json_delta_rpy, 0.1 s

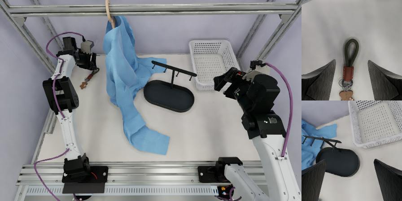R 303 -290 307, 96 3 -28, -7 -93 -35, 84. L 609 374 65, 63 -25 -74, -36 -93 1, 57. Camera -109 -2 855, 51 1 -86, 0 -100 -1

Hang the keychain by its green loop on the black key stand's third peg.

{"left": {"position": {"x": 2.6, "y": -1.6, "z": -6.7}, "rotation": {"roll": 0.0, "pitch": 0.1, "yaw": 0.1}, "grip": 0.67}}
